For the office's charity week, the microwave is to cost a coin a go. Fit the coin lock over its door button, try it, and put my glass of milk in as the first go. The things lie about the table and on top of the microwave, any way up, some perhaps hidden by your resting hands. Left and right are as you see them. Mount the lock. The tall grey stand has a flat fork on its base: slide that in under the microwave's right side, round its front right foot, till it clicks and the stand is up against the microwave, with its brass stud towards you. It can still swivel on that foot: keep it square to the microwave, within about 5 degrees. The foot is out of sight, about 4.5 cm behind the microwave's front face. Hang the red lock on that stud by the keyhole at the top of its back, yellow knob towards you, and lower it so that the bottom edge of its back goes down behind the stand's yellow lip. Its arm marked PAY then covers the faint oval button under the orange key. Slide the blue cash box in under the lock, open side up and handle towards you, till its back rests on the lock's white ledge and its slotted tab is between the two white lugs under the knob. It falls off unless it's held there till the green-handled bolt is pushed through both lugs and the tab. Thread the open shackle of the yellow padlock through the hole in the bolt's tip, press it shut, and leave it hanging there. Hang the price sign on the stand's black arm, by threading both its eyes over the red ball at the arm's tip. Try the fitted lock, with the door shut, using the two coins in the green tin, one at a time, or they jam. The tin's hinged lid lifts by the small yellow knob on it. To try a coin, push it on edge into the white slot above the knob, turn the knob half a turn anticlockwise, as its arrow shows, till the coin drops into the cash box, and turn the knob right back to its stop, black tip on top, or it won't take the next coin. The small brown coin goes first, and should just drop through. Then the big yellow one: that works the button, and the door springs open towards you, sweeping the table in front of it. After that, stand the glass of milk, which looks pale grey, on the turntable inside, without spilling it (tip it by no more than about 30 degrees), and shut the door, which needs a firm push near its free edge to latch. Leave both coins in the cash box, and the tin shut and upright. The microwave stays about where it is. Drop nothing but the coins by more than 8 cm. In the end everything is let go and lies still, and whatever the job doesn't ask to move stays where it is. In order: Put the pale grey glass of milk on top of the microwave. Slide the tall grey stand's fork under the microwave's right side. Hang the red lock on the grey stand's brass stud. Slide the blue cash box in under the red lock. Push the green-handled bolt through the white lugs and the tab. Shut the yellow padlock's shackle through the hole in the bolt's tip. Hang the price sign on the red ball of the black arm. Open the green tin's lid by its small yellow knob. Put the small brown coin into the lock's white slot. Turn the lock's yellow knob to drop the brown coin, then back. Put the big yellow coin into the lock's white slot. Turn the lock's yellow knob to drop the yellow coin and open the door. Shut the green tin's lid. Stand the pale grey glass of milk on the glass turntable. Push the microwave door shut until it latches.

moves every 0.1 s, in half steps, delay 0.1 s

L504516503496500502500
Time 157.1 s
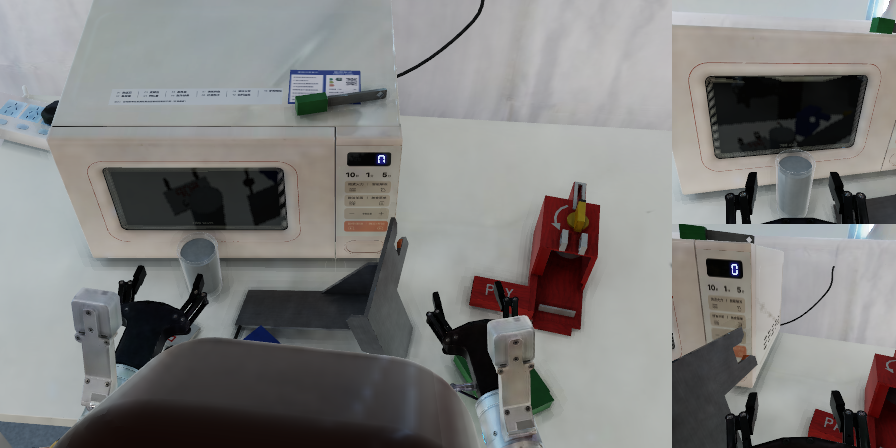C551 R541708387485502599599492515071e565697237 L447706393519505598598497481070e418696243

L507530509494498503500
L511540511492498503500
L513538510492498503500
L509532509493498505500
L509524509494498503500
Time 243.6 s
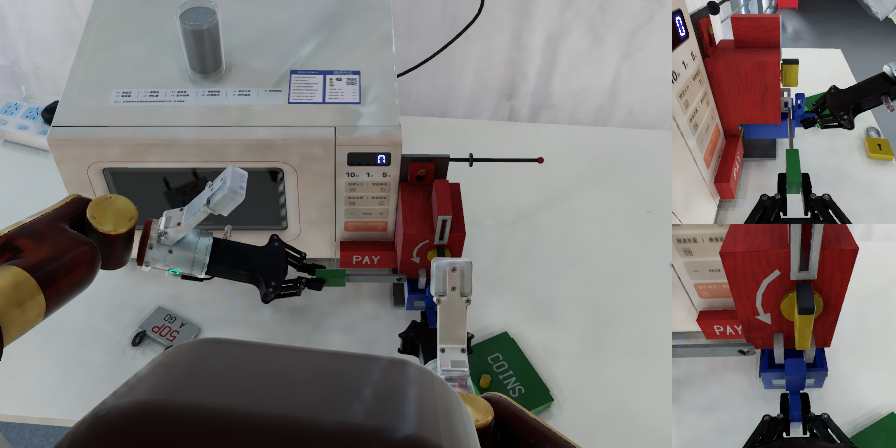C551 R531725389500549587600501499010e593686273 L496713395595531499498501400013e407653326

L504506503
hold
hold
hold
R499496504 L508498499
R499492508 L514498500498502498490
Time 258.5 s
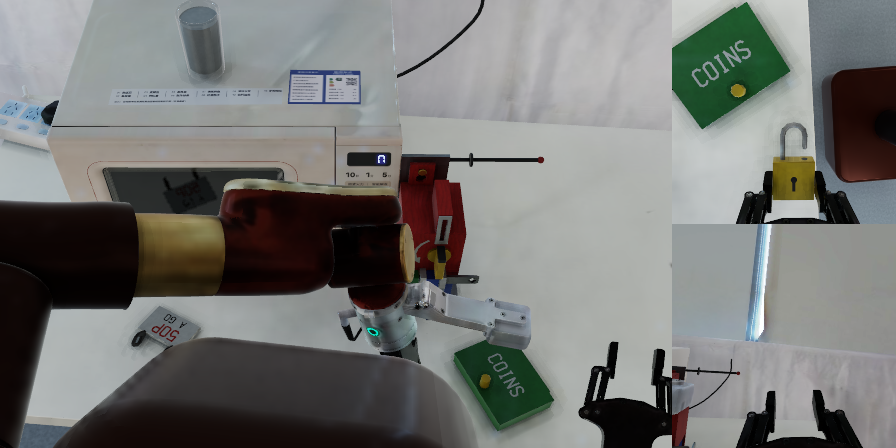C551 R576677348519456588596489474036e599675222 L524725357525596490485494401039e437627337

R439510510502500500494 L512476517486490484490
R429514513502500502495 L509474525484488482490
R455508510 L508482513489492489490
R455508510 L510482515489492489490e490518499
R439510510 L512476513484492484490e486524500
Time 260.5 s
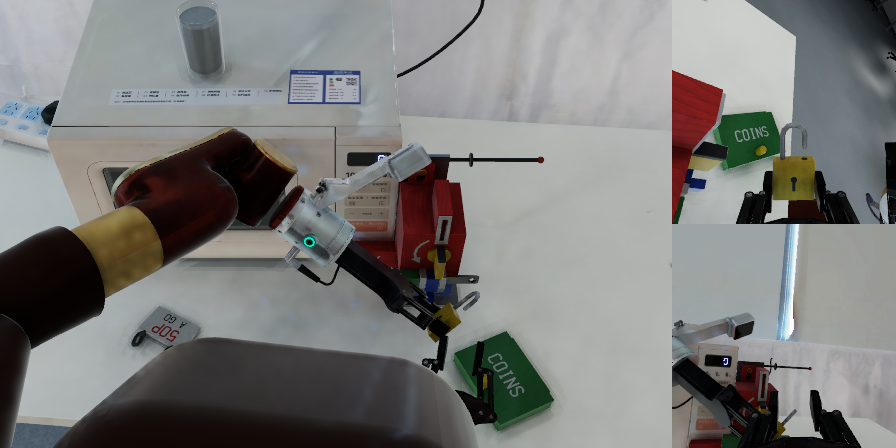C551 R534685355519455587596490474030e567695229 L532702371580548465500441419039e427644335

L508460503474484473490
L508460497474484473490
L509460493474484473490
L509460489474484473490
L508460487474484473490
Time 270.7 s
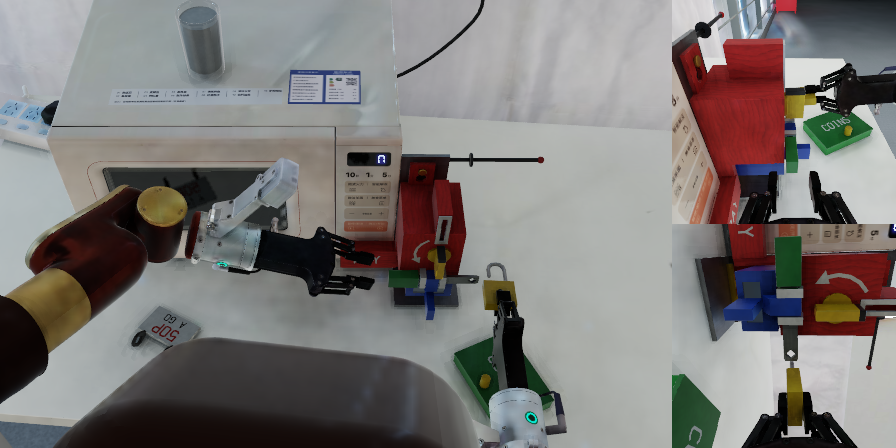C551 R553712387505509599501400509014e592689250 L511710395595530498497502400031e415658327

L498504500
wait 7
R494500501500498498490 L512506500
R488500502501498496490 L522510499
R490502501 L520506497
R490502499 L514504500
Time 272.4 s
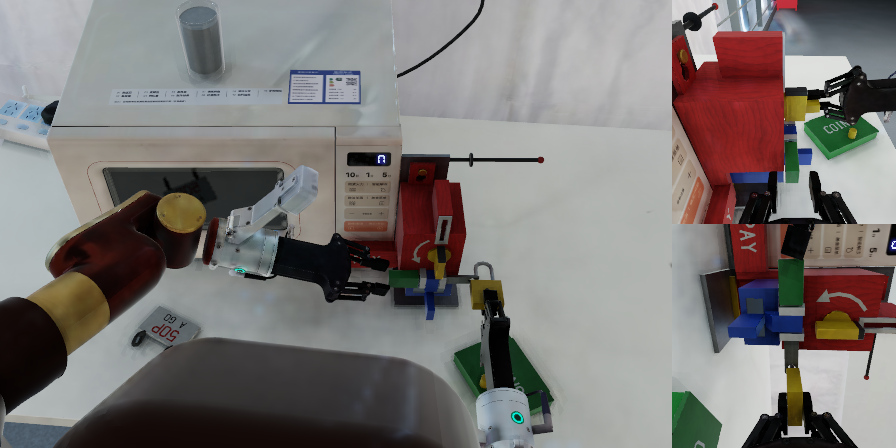C551 R549712388504508600500400508014e591690252 L517713395595531498497501400031e419660327

R490500499 L514504500
R492500501 L510502501
L506502501500498500469
L502500502500498500469
L502500498500500500481
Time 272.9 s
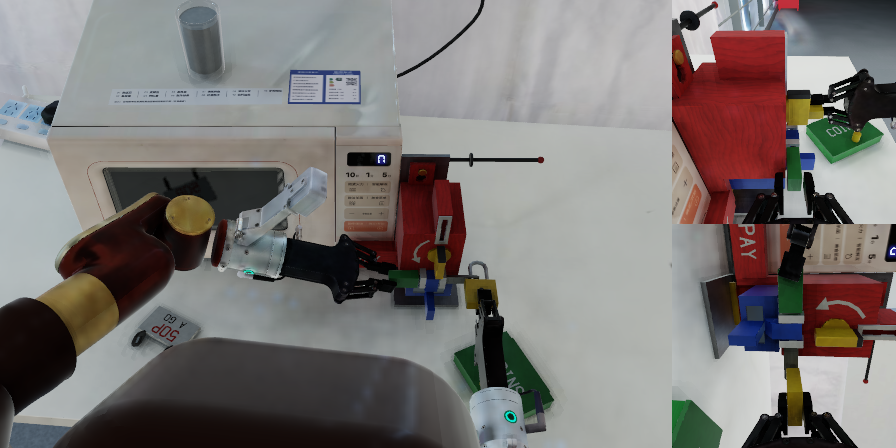C551 R547712388504508600500400508014e590691252 L519714395595531499498502400016e420660328

L500500498500502500487
L500500498500502500487
L502500500500500500487
hold
hold
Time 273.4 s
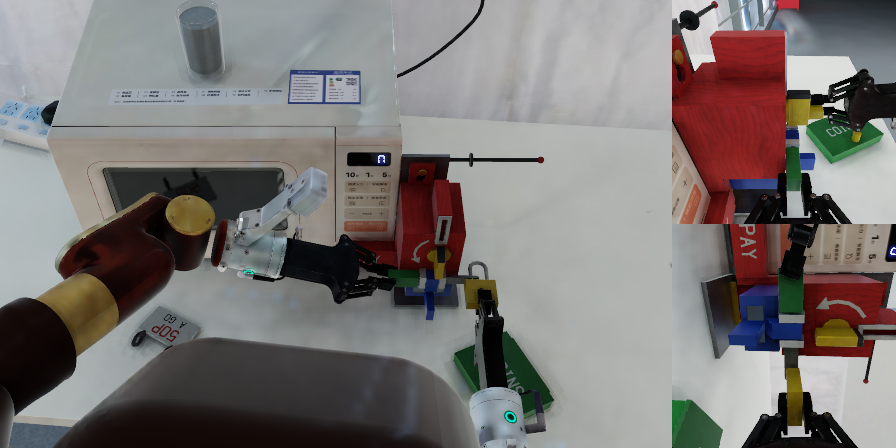C551 R547712388504508600500400508014e590691252 L519714395595531499498502400013e420660328

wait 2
R502502498
R505502495500500498490
R505502491
R503500490
R499498490
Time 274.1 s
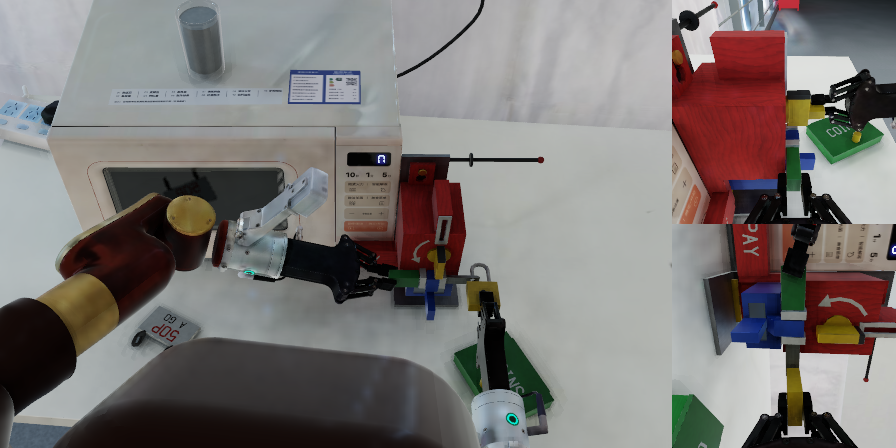C551 R547713387504508600499400508014e590690252 L519714395595531499498502400013e420660327

R501498490
R500500486
R500500484
R500498488
R499498494
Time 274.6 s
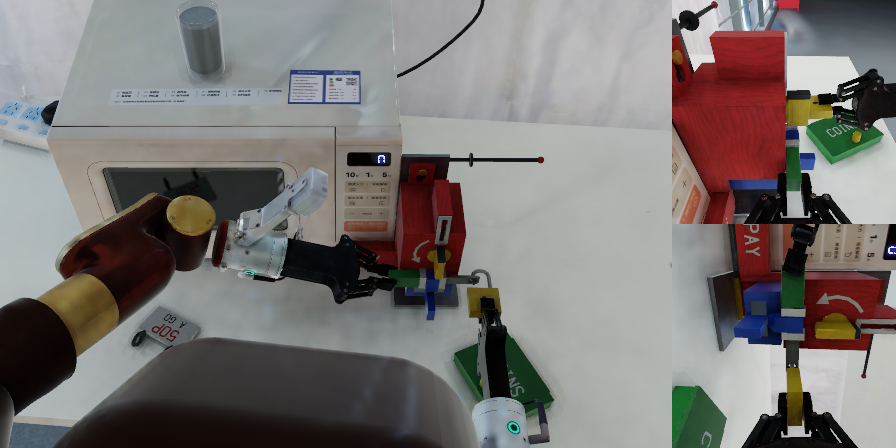C551 R547712385504508600499400509014e591690250 L519714395595531499498502400013e420660327

hold
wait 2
R499500496500498502490
R501500492501498506490
R505500495501490504490
R508500501500482502490
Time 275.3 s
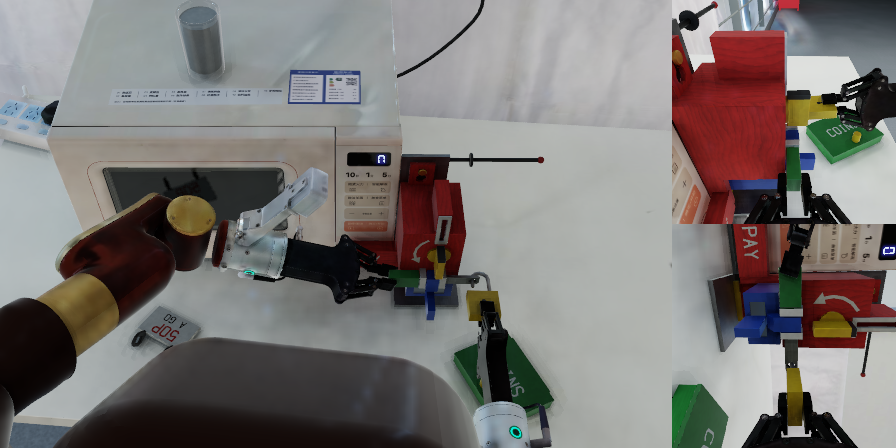C551 R547712383502508600501400508014e593689249 L519714395595531499498502400013e420660327

R514498502500474502490
R516498502500468502490
R516498502500466502490
R517498504500464502490
R519498508500464500490
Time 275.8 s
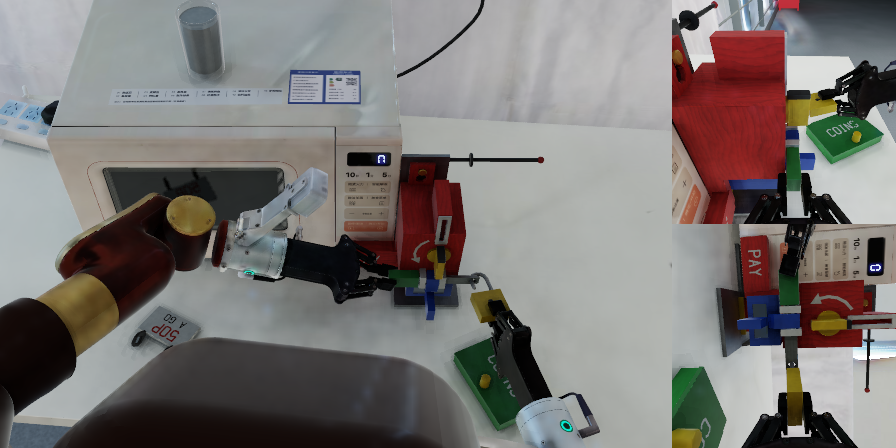C551 R550712384476508597502400509014e604680248 L519714395595531499498502400013e420660327

R519498508500464500490
R517500508500464502490
R515500510502466502490
R516500512502466502490
R516498514500464502490
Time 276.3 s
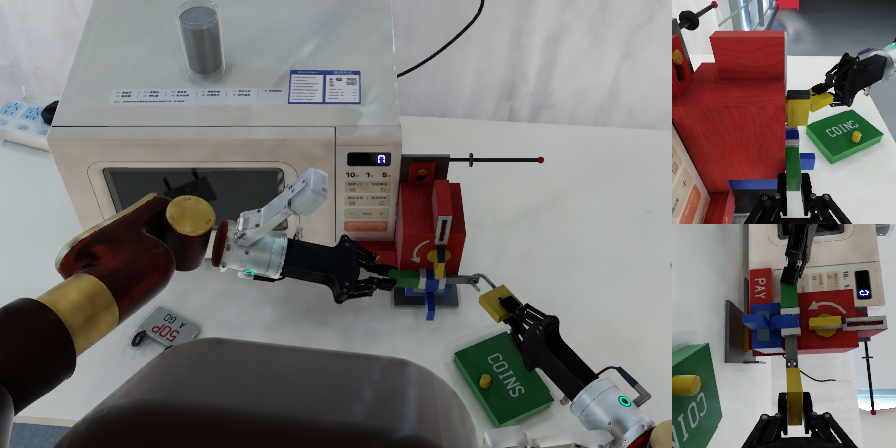C551 R553713385445507584501400509014e611673255 L519714395595531499498502400013e420660327

R516498516500466502490
R515500520500466502490
R513500521500472502490
R512498519500478500490
R502498518500486500490
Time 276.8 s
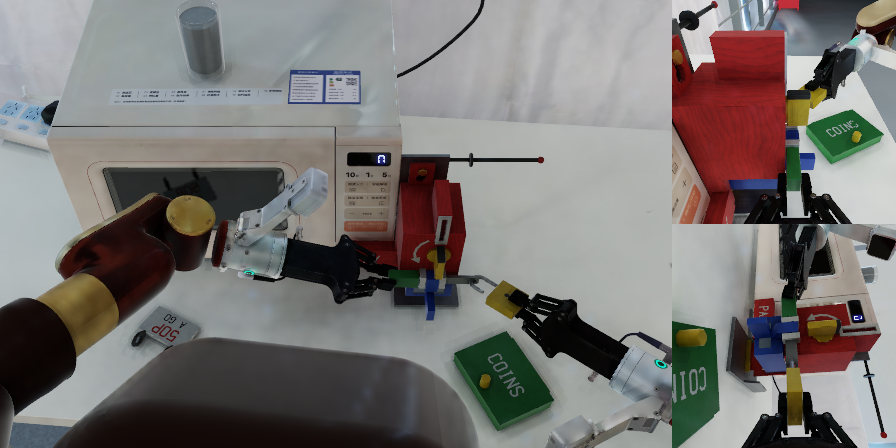C551 R555713387423505563501400509014e609673269 L519714395595531499498502400013e420660327

R494498519500494500490
R488498516
R487500510
R489500507
R489500507
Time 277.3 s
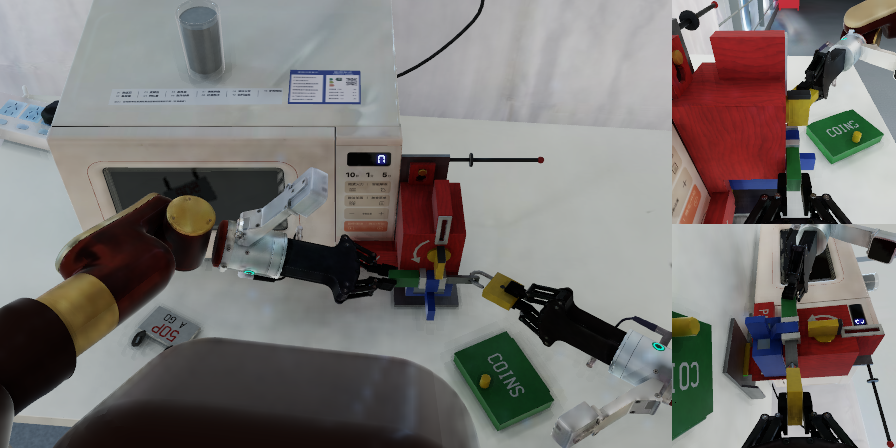C551 R554713390420505560501400509014e606673276 L519714395595531499498502400013e420660327

R487500510e502492514
R489500507e502490514
R492500503
R494498499
R494500499
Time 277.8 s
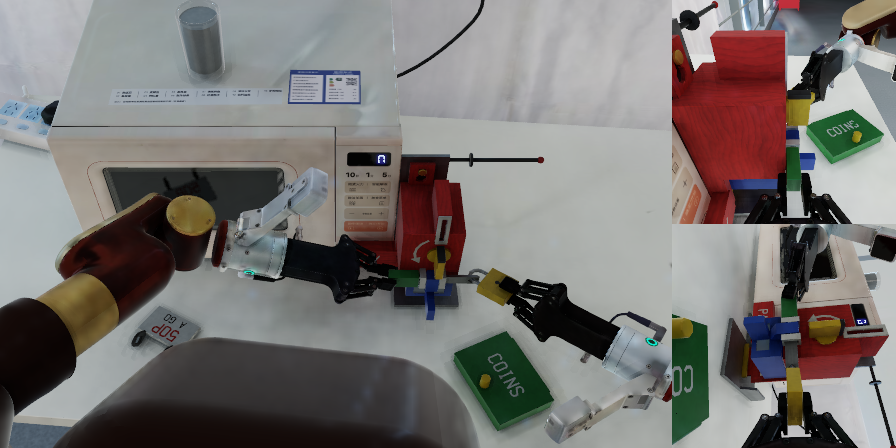C551 R553713392420505560500400509014e606672278 L519714395595531499498502400014e420660327

R494500499
R494500499
R494500499
R494500499
R494500499
R494500499
R494500499
R494500499
R494500499
R494500499
R492500499
R488500500
R488500500
R490500499
R490500497
R490500497
R490500497
R490500497
R490500497
R490500497
R490500497
R490500497
R490500497
R490500497
R490500497
R490500497500498502537 L500500498500502498514
R490500497500498502537 L500500498500502498512
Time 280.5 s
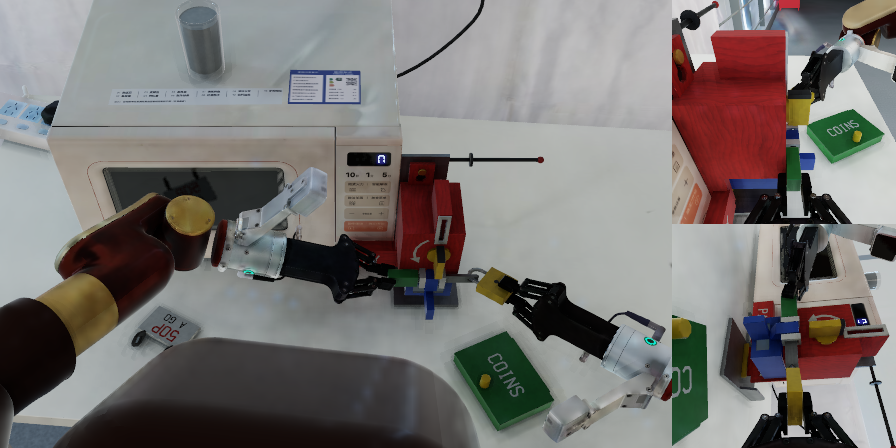C551 R552713392420505560500400509016e606672278 L519714395595531499498502400014e420660327

R496498501500500500531 L502500500500500500510
R504498501500500500512 L497496506
R506498501 L497496504
R506498503 L497496506
R504498503 L497496506
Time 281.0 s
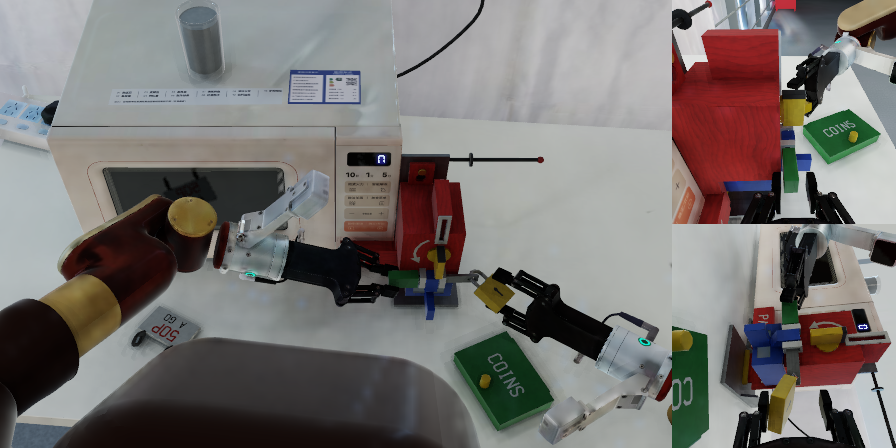C551 R551713392419505559501400509049e606672278 L520714394595531498497501400024e420660327

R504498501 L497496506
R521498489 L470488506
R535496477 L444480507
R545500470 L426486503497488504506
R543500470 L429492493495478507506
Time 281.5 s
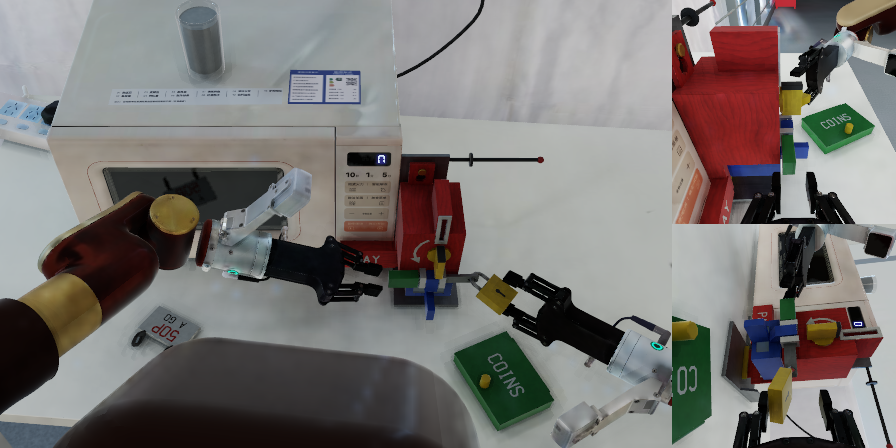C551 R555712389419504559501400509049e607671277 L512713395595533499499501400025e414659326

R535500475 L443494483497482504500
R501496476505494495500 L448502474495482507500
R470490470511486493500 L440506475493476511500
R467490476509486495500 L447506479493480509500
R459490477511484495491e505488509 L453502476493480507500
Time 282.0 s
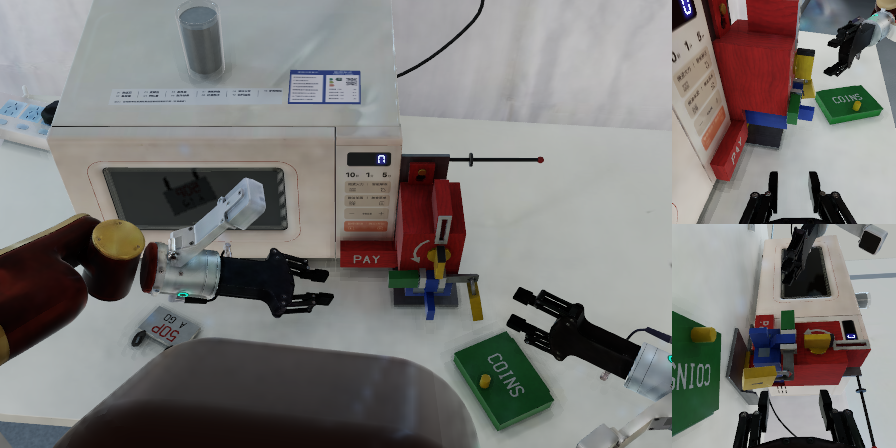C551 R555711382416504554497400504049e610669273 L496714391590541516519497402030e392655316

R444486475515480492491e504486514 L443504477493474509500e438490443
R449486480513484494493 L445504481495478507500e449492450
R451484482513484494492 L451502480495480507500
R442486475515480492494 L441504481493474509500
R449484480513484494500 L448502484495478509500
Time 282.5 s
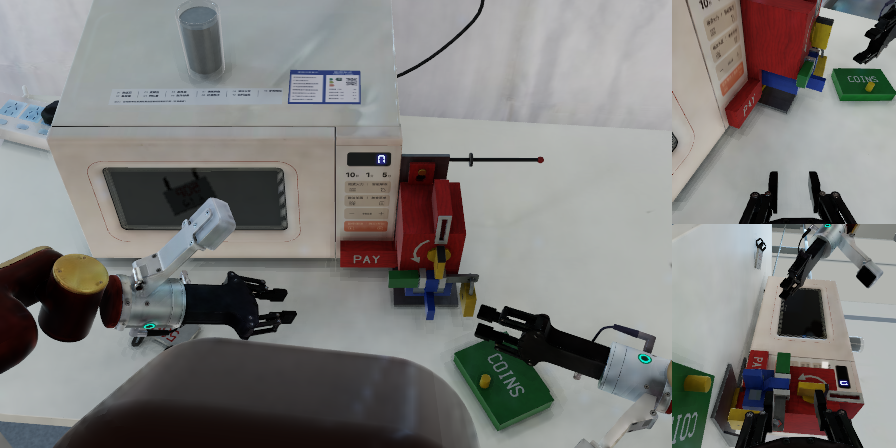C551 R542709376409505541491401492038e610668276 L482717386581549531539494408030e380651304

R449484480511484495493 L451502480495480509500
R440484475515480492493 L441502479493474509500
R449484480513482494495 L445504483495478507500
R449484482514482496500 L451502480495480507500
R443486477515480494500 L439504482493474509500
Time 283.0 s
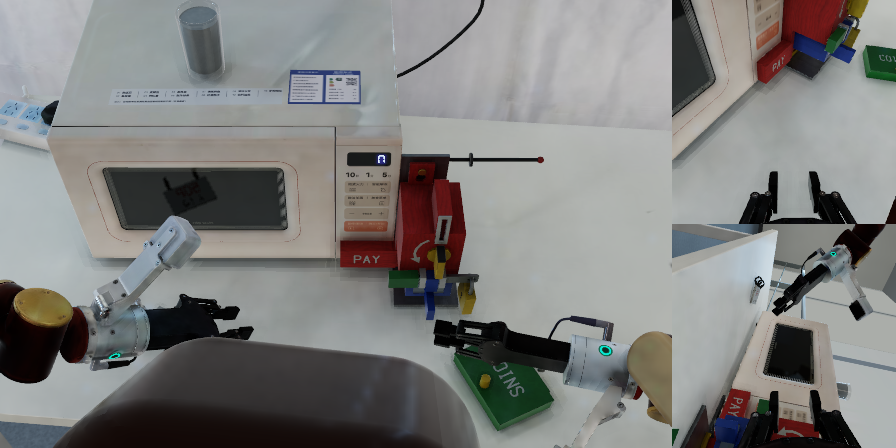C551 R529707370404507526488403479030e609667279 L468719381569558543557494418030e371646293

R449484482511484495500 L446502485495478509500
R462486487510488497500 L449504482495480509500
R466490486509488495500 L439506480493474511500
R472490487508492497500 L447504483493478509500
R487492496 L458502483495482507500
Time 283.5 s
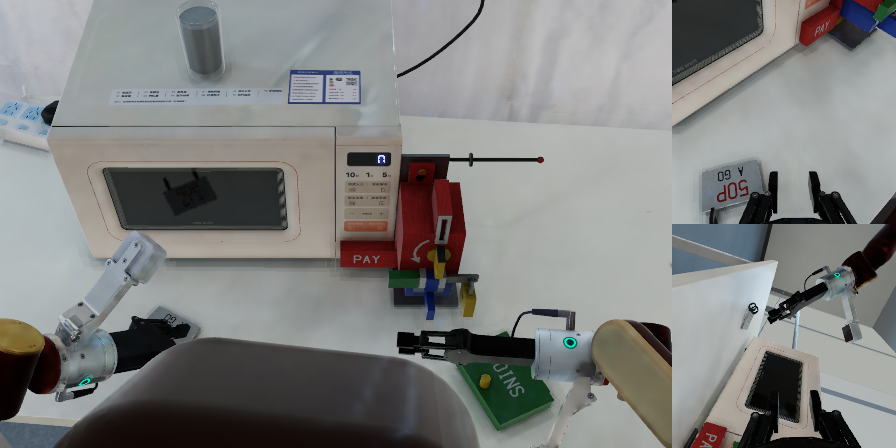C551 R518705366401509514487406469030e607667283 L454721377554566553572496431030e367640285

L454502488497482506500
L456504487495482507500
L466504488495486505500
L479500493498492502500
L479500495498492502500
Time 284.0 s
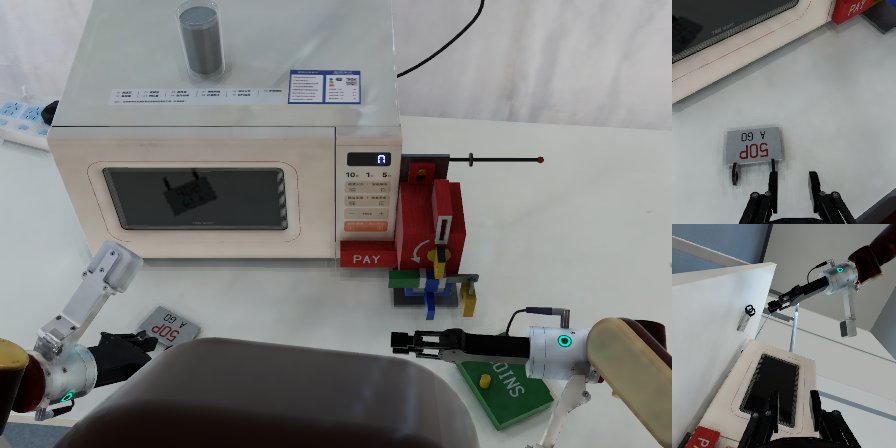C551 R516703365401509513487406467030e607667283 L445722373542571556581498442030e364637280

L481502494498490502500
L481502494498492502500
L483502494498494502500
L481502496498492502500
L483504494496492502500
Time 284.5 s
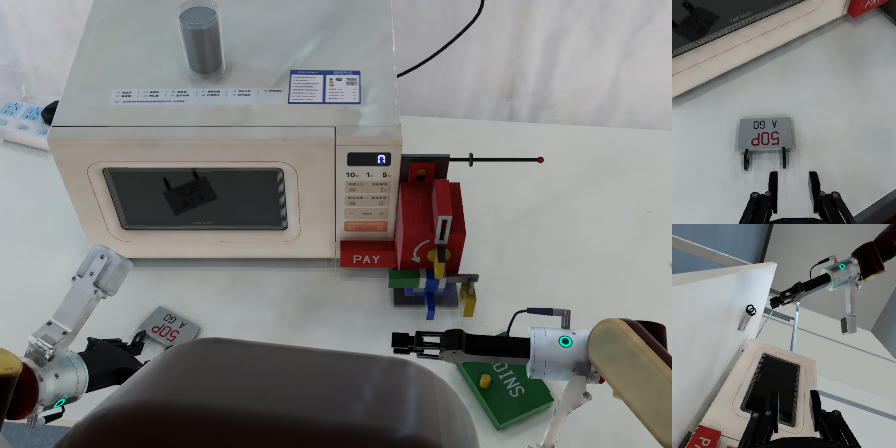C551 R517704365401509513487406467030e607667283 L441723372537572558584500446030e364635278

L485502494496494502500
L492500499
L494498501
L496498502
L496498502
L496498502
L496498502
L496498502
L496498502
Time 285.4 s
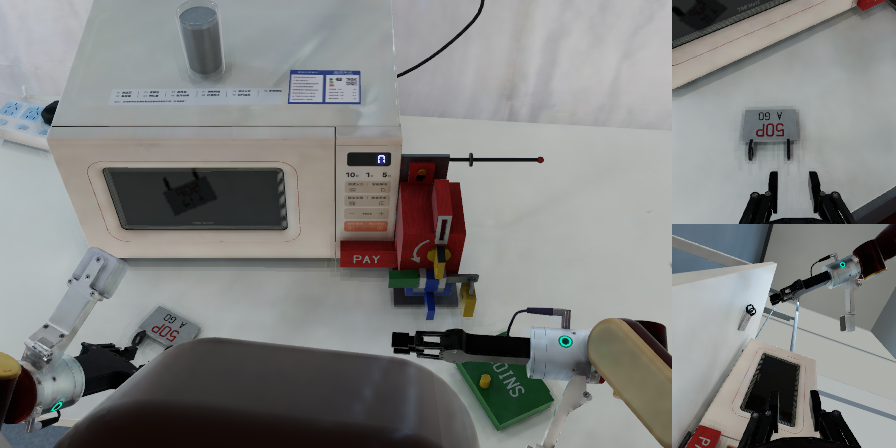C551 R517704365401509513487406467030e607667283 L439723371534574558586500449030e364635277

L496498502
L498498502
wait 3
L508516515
L513530527
L513526521
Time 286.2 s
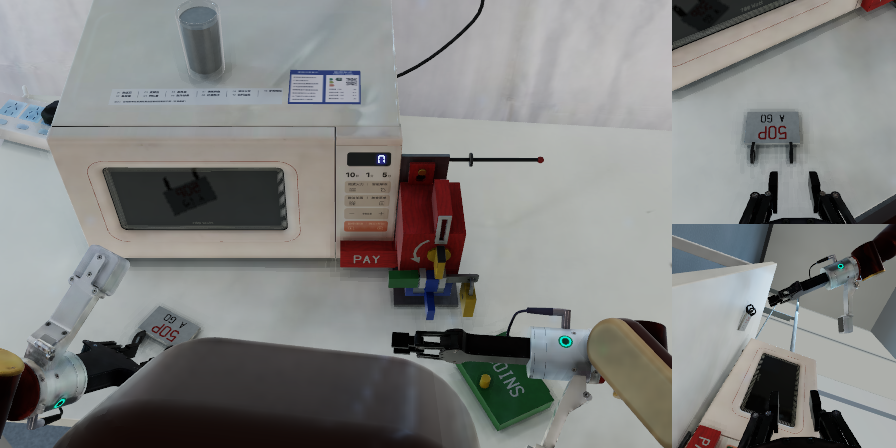C551 R517704365401509513487406467030e607667283 L439725373534574558586500450030e364636279

L506526515
L508526515
L510526513
L505520511
L503516508
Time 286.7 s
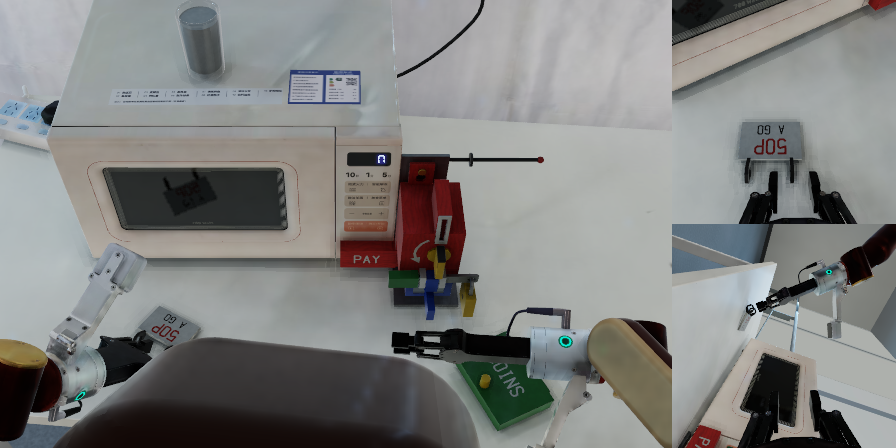C551 R517704365401509513487406467030e607667283 L442730378534574558587500450030e366641284

L503514506
L505514505
L507516507
L507516507
L504512503
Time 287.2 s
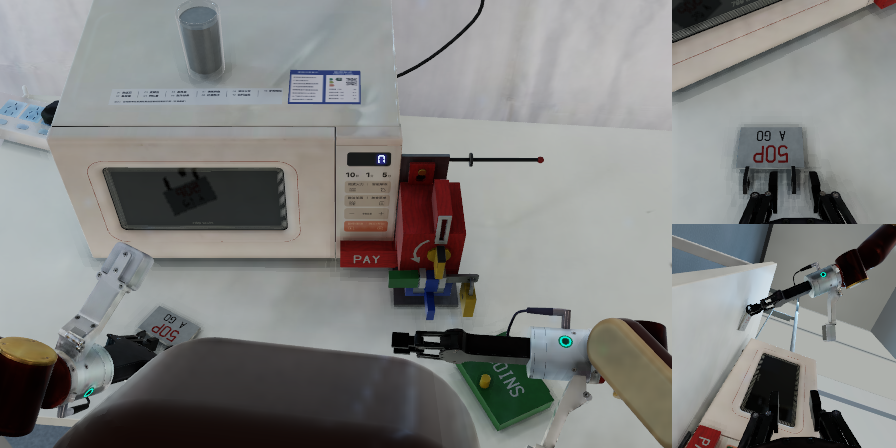C551 R517704365401509513487406467030e607667283 L443733380534574558587500450030e368643287

L500508502502500500470
L500506500502500500470
L499506496500502502482
L500504498
L500504498
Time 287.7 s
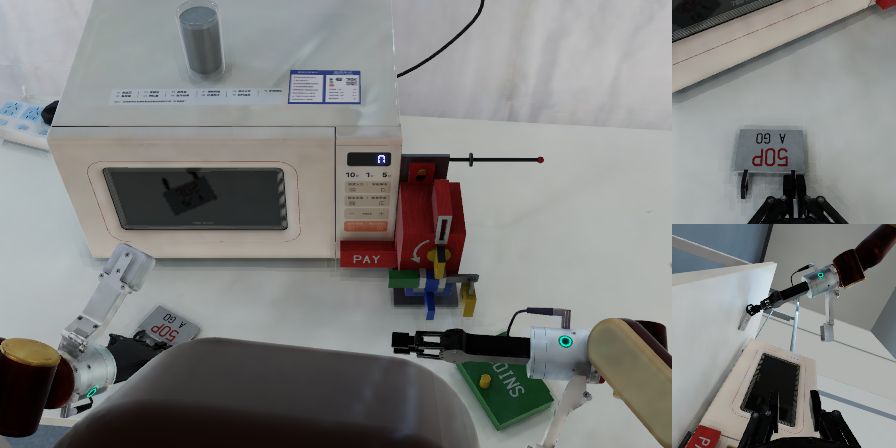C551 R517704365401509513487406467030e607667283 L443734381534573559587500450003e368644287

L501504496
L501504496
L502504498
L502504498
L501504496
L499504496
L500504498
L500504498
L499504496
L499504496
L502504498
L502504498
L499504496
L499504496
R480502503 L501480496
R461504507 L501454496
R468500502 L522442497506514499497
R488498500 L541448493512526497497
L548466484512532498497
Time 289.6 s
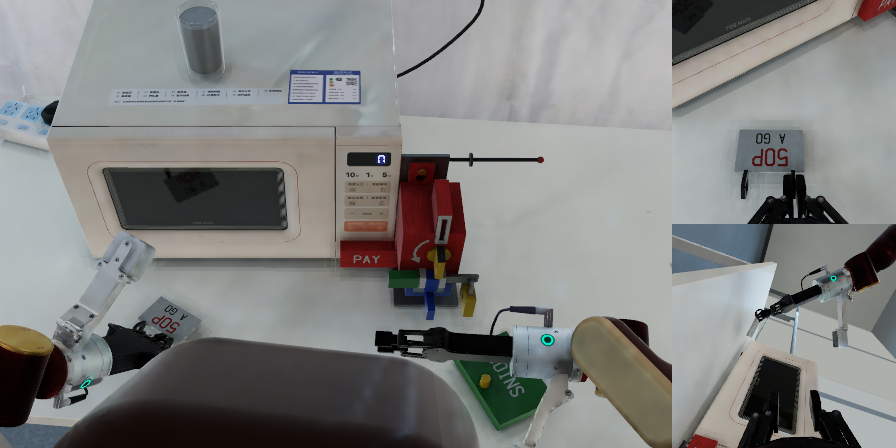C551 R512704366401509513487406467030e605669284 L446726379538572558583501444003e367641285

L548476484514532498497
L552482481514534498497
L550484478512534498497
L552482479512534498497
L552482481514534498497
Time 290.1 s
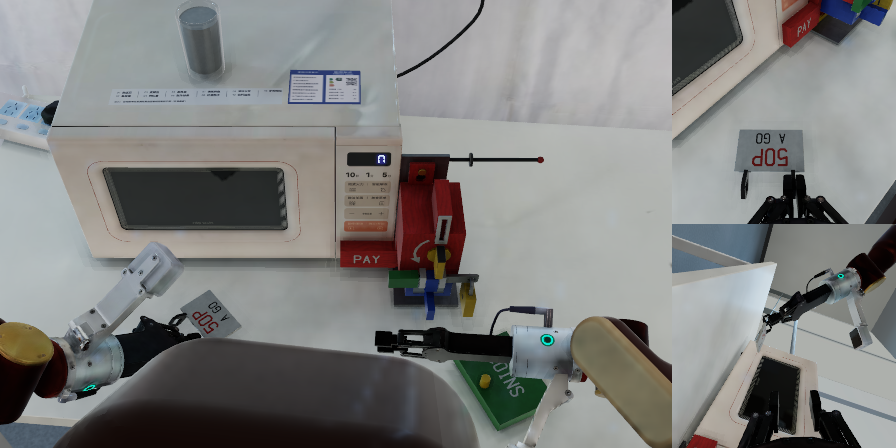C551 R512704366401509513487406467030e605669284 L457720375554566553566506425003e366640285

L550484484514534498497
L548486482512534498497
L548484482514534498497
L548482484514534498497
L548484482512534500497
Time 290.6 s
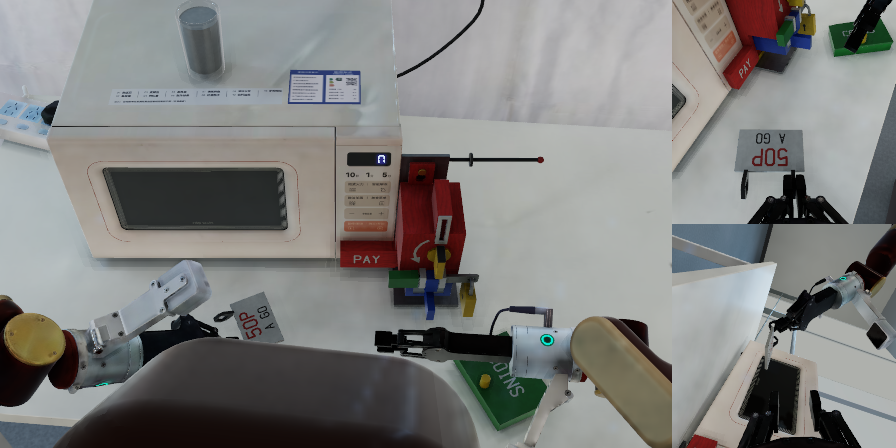C551 R512704366401509513487406467030e605669284 L471715370571558539537516409003e368642289

L548484482514534500497
L550484482514534498497e515522520
L546486482512532498497e517524522
L529490490508520499497
L521494493506516499497
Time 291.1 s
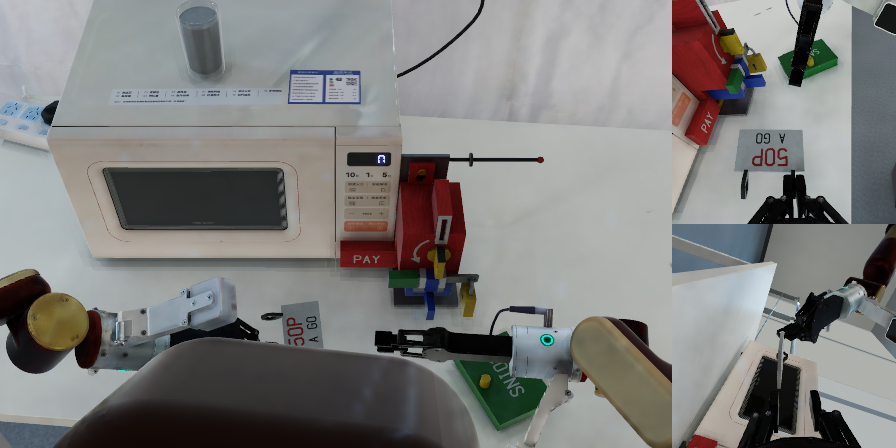C551 R512704366401509513487406467030e605669284 L483710366581554524511526404003e371646294

L523492493508518499497
L525492493508516499497
L519494494506514501497
L511498495504510501497
L510498497504508499497
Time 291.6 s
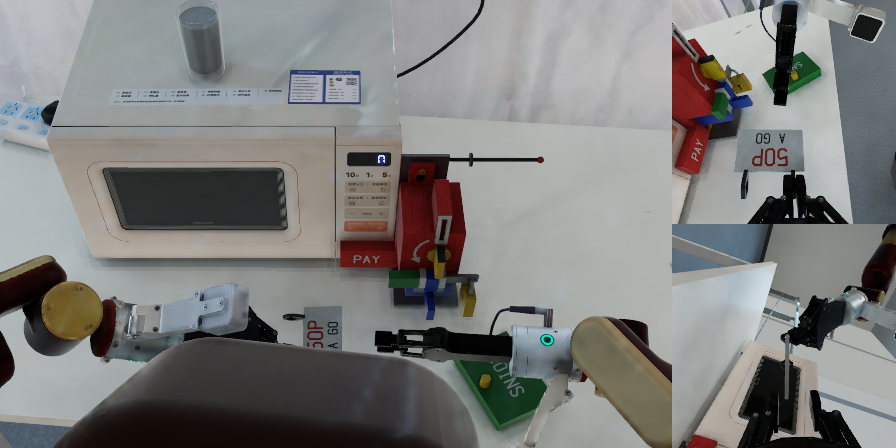C551 R512704366401509513487406467030e605669284 L488708364584552516499530405003e374647298

L511498495504510499497
L515498492504512501497
L513498492504510501497
L509498495504508499497
L504502498
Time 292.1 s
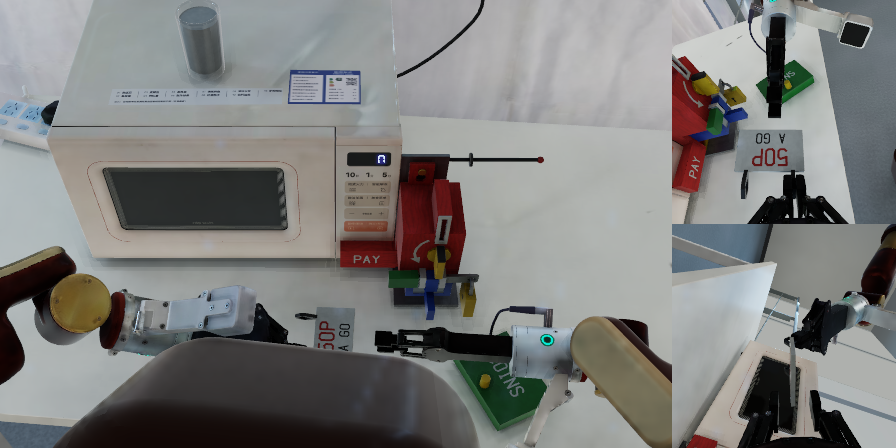C551 R512704366401509513487406467030e605669284 L491707363585552512493533406003e375648300

L500504498
L499504496
L499504496
L499504496
L499504496
L502504498
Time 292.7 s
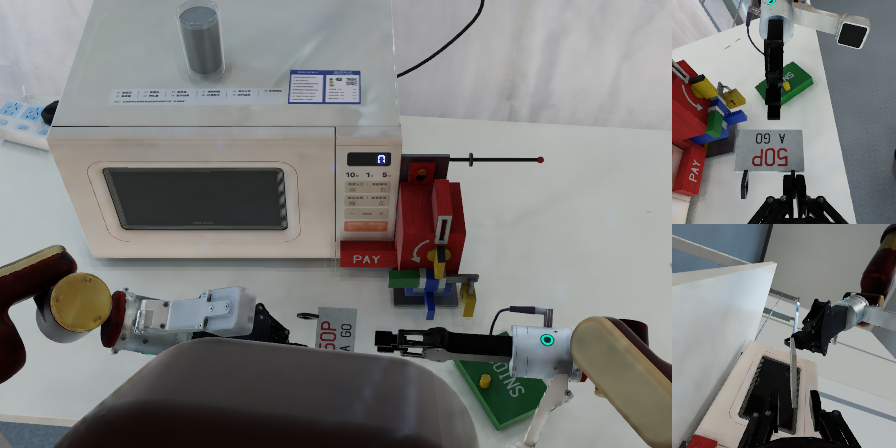C551 R512704366401509513487406467030e605669284 L491707363585551511492534406003e375648300

hold
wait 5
R486500502
R472502504498500498500
R464500503
R466498502
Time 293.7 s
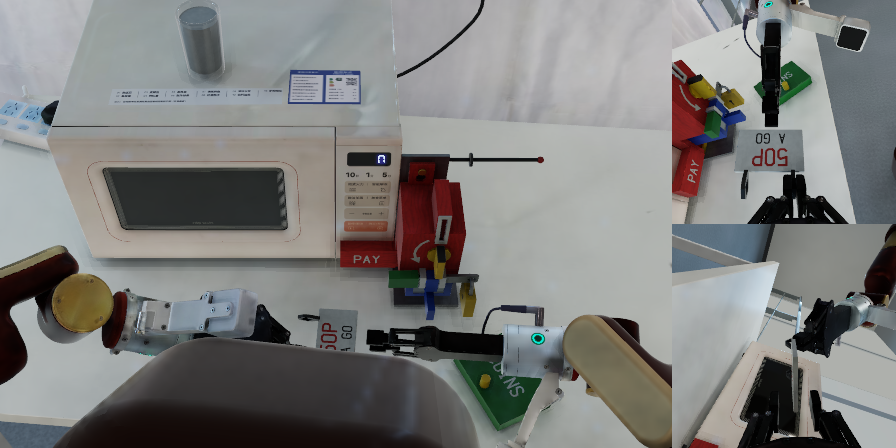C551 R509705367402510514486406468030e604670285 L491707363585552510491534406004e375648300

R478498501500500500500
R482498502
R482500500
R480500501
R488498500
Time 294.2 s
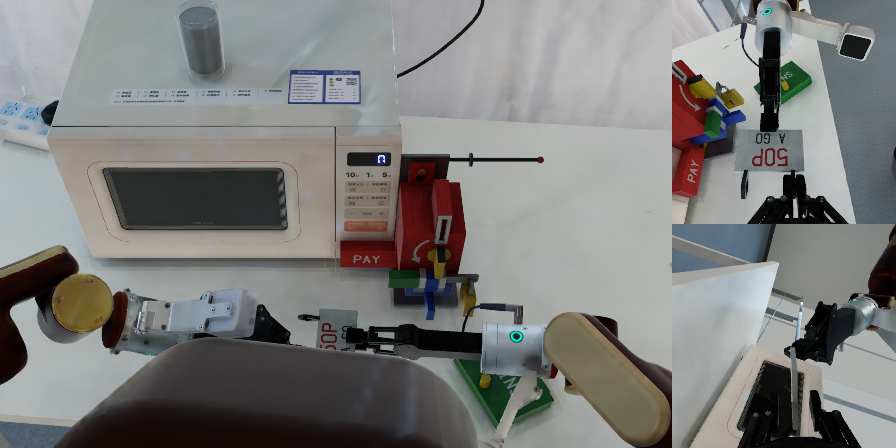C551 R503705367402511514485406468030e602671286 L491707363585552510491534406004e375648300

R490498499
R488500502
R484500500
R486500502
R492500501500500500471
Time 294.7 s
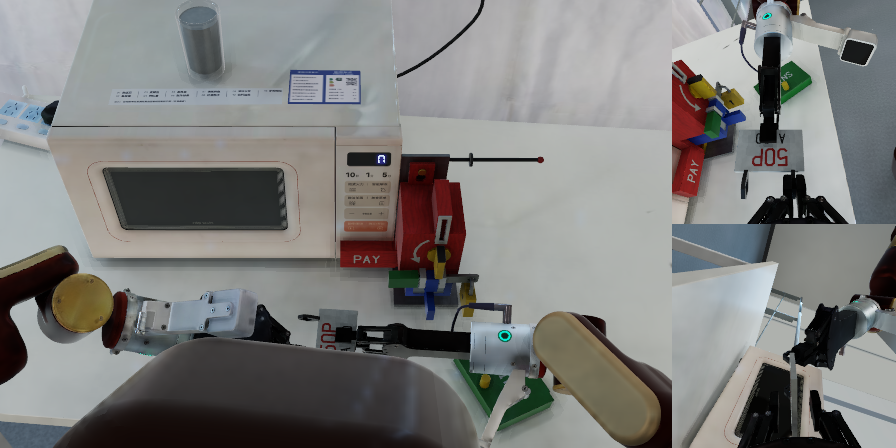C551 R500705367402511514485406468030e600672287 L491707363585552510491534406004e375648300

R498500500500500500471
R500500500500500500482
hold
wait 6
L498500500500500502516
L498500500500500500516
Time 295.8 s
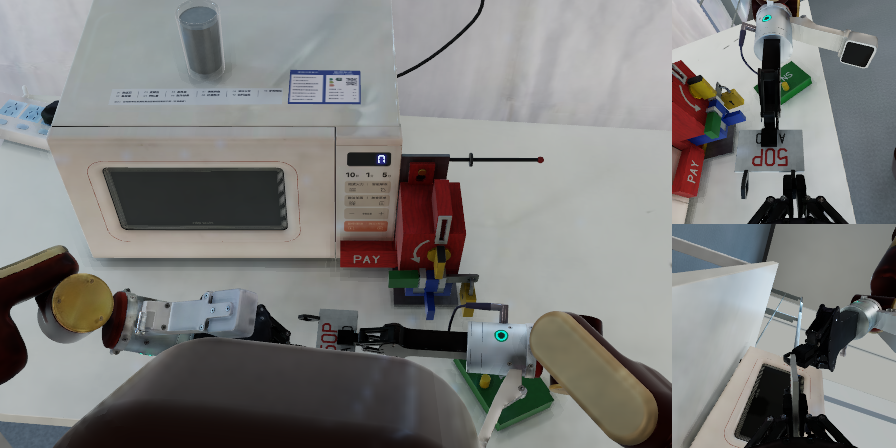C551 R499705368402511514485406468005e600673287 L491707363585552510491534406004e375648300

L500498500500500500513
hold
hold
hold
hold
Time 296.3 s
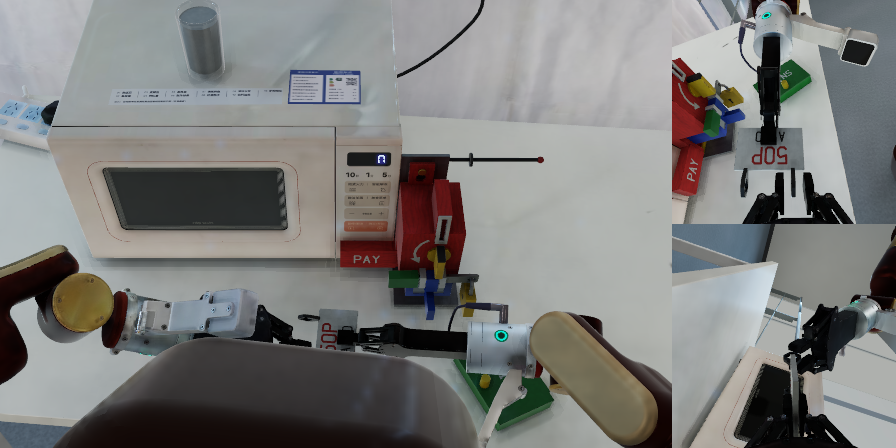C551 R499705368402511514486406468005e600672287 L491707363585552510491534406018e375647299

L477482497
L453470494
R527492503500508502496 L447458509499488492500
R551482508501518506496 L454454518498478484500
R570482509501522508496 L470468520496478484500
R571482505501522508496 L484480518496480486500
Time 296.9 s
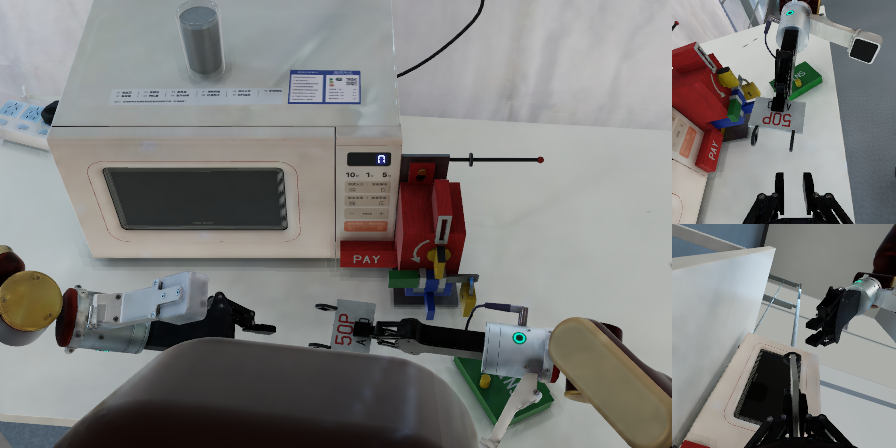C551 R506702369403507522486406469005e604672282 L481700364586547518502532405018e370643292

R571482507501522508496 L494484519496480484500
R545492502499514504496 L495490511497486490500
R545490502499514504496 L495490511497486490500
R555480507501520508496 L492484517498482486500
R572482509501522508496 L488484520496480486500
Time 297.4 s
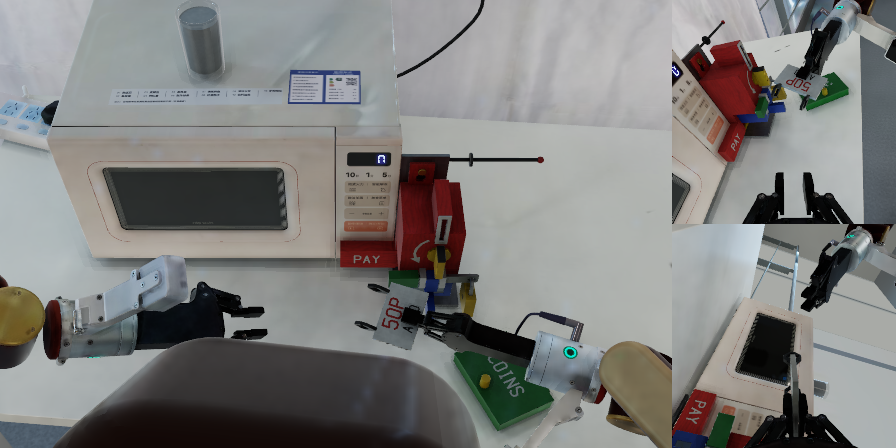C551 R520697371407500538488405470005e611669273 L478697369587539530520529406018e368642288

R543494503499512504496 L493490511497486492500
R543490507499516504496 L494488513497486490500
R556482513501522508496 L492486519496480484500
R564486510501522508496 L491486521496478486500
R562486512499524510496 L490484519496478484500
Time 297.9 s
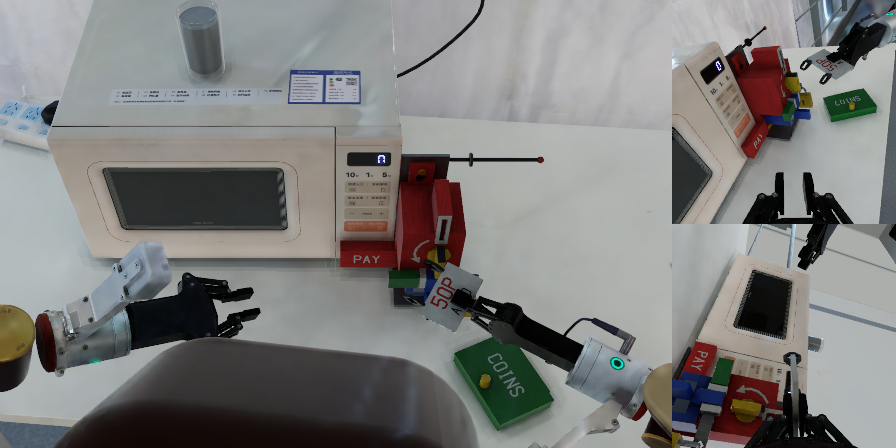C551 R533693374415495552488405471005e615665265 L476694373585532542535524410018e367641285

R565484518499528510496 L487482524496476482500
R552492514499522506496 L488488518496480486500
R550492516499524508496 L490484519494478485500
R558488525502530512496 L487480526494472481500
R538496515501520508496 L492486515497482488500
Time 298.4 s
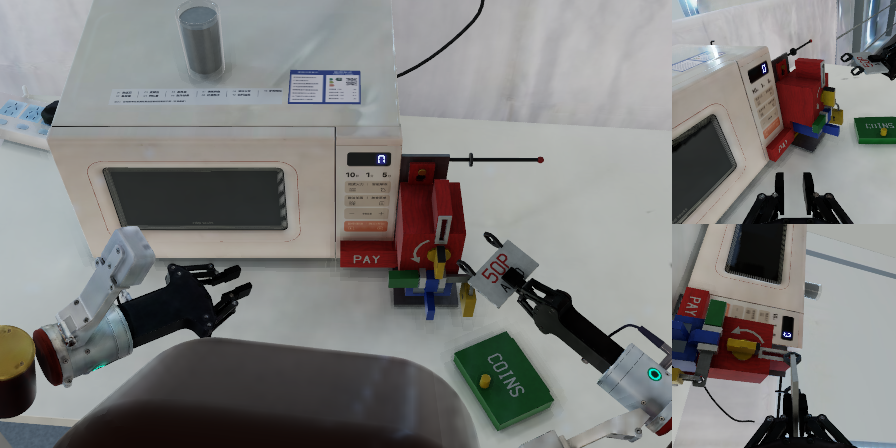C551 R550688380432486572491404473005e618663258 L473689379577522560558514420018e366641283

R537498520499520508496 L490486515496482486500
R551490534500530512496 L483480528495472480500
R533494522501520508496 L492488517496482486500
R529496524501520510496 L499490510497488490500
R545494541502530512496 L492486517497482488500
